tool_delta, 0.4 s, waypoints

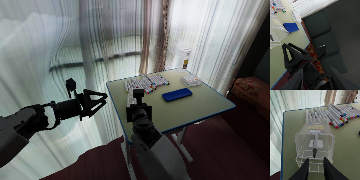R 4 433 450, -9 34 94, 100 1 9, 23. L -118 317 363, 85 11 52, 30 -90 -30, 40. Base. Camera 536, -1 60 80, 100 1 0

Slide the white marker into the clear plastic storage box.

R498500498500500500501 L500500500500500500501 B500500500
